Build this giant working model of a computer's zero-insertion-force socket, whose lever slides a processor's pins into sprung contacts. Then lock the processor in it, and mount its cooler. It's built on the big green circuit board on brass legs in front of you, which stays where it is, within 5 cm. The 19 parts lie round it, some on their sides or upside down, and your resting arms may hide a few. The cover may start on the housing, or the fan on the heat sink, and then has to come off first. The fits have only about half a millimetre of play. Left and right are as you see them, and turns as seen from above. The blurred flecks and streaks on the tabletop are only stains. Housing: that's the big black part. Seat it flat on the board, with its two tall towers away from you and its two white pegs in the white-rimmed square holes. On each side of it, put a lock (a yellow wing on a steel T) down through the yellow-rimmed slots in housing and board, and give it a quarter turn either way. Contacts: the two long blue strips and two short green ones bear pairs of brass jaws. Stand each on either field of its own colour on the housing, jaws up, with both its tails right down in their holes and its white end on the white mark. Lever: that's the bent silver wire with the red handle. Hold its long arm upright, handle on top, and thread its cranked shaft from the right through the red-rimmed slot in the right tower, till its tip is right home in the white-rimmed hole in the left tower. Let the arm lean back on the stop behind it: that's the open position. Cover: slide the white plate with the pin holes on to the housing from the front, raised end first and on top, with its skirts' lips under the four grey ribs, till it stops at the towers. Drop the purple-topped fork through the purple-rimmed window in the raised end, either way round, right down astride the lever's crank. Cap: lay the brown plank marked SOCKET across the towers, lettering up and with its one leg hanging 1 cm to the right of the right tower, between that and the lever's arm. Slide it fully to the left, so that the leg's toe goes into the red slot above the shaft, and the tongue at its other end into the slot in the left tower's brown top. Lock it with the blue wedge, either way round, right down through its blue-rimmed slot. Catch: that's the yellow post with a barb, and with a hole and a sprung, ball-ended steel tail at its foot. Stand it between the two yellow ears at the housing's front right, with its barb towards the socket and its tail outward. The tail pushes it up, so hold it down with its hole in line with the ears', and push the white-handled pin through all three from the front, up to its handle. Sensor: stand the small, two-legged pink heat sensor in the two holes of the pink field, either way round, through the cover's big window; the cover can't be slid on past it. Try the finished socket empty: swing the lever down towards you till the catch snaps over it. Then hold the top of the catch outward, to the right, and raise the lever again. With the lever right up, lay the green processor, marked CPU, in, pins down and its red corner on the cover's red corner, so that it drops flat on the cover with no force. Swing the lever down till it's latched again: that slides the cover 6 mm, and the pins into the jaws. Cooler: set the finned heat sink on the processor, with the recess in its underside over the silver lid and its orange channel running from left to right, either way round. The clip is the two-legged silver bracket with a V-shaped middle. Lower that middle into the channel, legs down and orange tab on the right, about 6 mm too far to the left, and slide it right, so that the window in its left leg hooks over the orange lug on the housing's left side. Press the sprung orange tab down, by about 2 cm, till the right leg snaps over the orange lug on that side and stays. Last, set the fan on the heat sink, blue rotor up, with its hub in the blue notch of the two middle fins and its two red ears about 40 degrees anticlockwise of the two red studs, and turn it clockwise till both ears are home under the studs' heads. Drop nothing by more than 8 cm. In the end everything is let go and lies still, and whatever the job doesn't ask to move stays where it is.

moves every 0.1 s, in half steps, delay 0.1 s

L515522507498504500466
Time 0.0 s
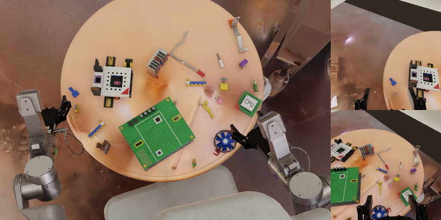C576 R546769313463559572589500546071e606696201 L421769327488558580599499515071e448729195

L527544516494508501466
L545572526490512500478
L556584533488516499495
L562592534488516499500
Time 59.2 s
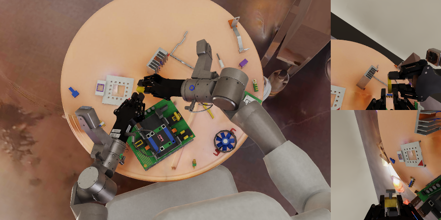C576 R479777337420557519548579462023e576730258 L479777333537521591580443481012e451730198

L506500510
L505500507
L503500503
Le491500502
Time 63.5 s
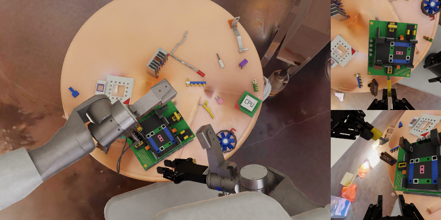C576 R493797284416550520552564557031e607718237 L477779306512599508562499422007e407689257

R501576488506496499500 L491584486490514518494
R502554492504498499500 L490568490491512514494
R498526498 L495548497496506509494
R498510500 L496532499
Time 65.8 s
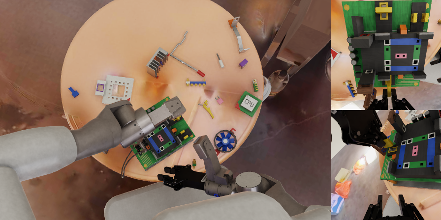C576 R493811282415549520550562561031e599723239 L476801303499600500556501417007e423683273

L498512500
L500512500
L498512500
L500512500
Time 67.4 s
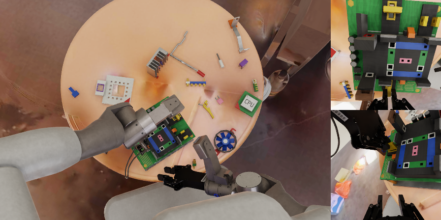C576 R493811282415549520550562561031e599723239 L476804303499600500567501426007e424686273

L503504497500430498494
L502502498500428498494
L502502498498428498494
L502502500500430498494
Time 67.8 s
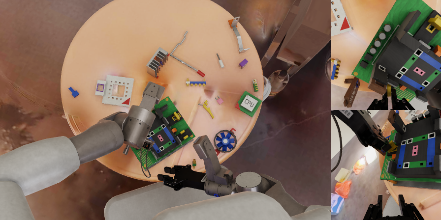C576 R493811282415549520550562561031e599723239 L476804303499600500595501469007e422695266

L502502500500430498494
L502502498500430500494e502546464
L502502500500428500494e505550458
L502502498498426498494
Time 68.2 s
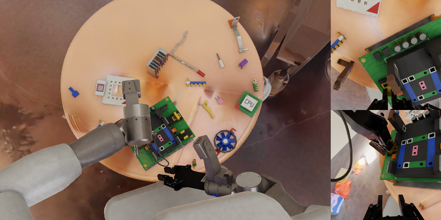C576 R493811282415549520550562561031e599723239 L477804303499600500598501520006e422702261

L500502500498428498494
L498502500500458500494
L498502500500490500494e501514486
Le500510490
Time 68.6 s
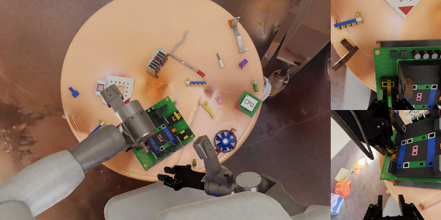C576 R493811282415549520550562561031e599723239 L478804303500600500584500555006e423708256

hold
L498500500500498500514
L498500500500498500506
hold
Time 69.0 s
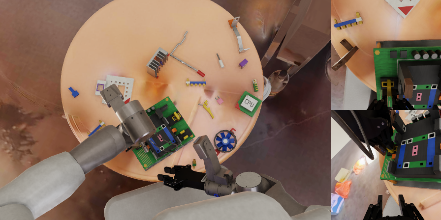C576 R493811282415549520550562561031e599723239 L477804303500600500583500555011e423709255

hold
hold
hold
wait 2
R517480516497502493486 L500494500
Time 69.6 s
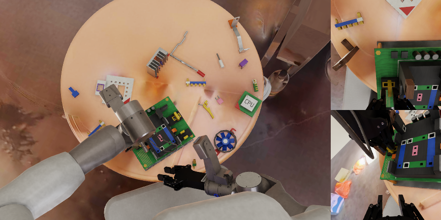C576 R493811282415549520550562561031e600722239 L477805303500600500583500556012e423709255

R534458530495504487487 L500488500
R556432553492506482492 L500482500
R568422564489508477500 L500478502
R577428578490510473500 L501474504
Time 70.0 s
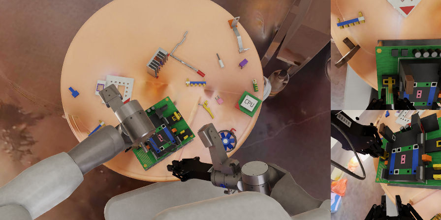C576 R501803289423560519559559555018e608718240 L477802303500600499583500556012e422708255

R582442582490510471500 L501474504
R587466589488510469500 L506484493510514500500e483502482
R590480594489512467500 L510494482520528500500e472502471
R591488600489512467500e485514530 L522500458529542498500
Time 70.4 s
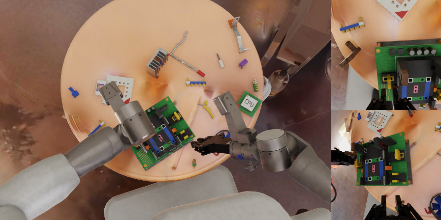C576 R518795304440578517576549544018e614714244 L477798303499600505586498550012e419707253

R589490599488512469500e477520540 L521502449535550500500
R586492601488514469500 L524502440535554500500
R588494601489514467500 L523502442535554500500
R584506601488514469500 L522504439535552500500
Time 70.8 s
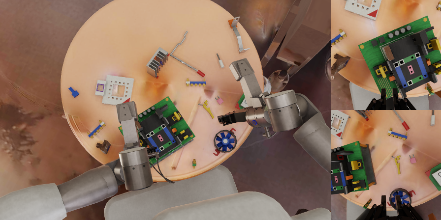C576 R538795322463592512589531533018e610717253 L481798296506595532598489515012e411706245

R581518598488514471500e472502590 L520504439534552501500
R575544586488512473500e482488600 L520514439533552501500
R580562583490510471500 L519522441533552501500
R567572566491508476500 L512548443530548503500
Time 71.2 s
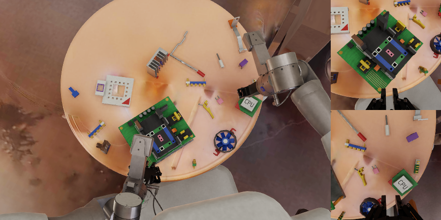C576 R554802339485599505596514522018e603718269 L487798287523582553596490473012e405704238

R549572556492508480500 L510570447528542502500e510524474
R535554538493506486500e474478570 L503568460520530504500e517528479
R523536528494504490500e483476558 L503556468512520503500
R520514519499500494500 L505528487506512501500
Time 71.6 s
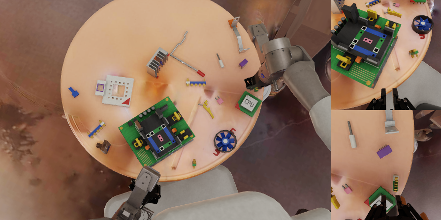C576 R563815348497600500598503517018e597716282 L489808279537571559585499448012e406707234

R510502508 L500514492
hold
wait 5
R500506500
R500512500
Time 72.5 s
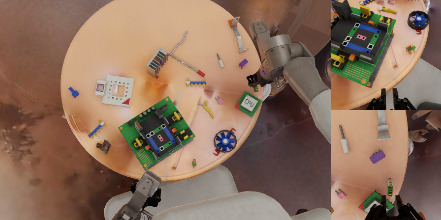C576 R565816350499600500598501517018e596715286 L489811278539571559583500445012e407708234

R502514500
R498512502
R498512502e498488518
R498512500e500488518
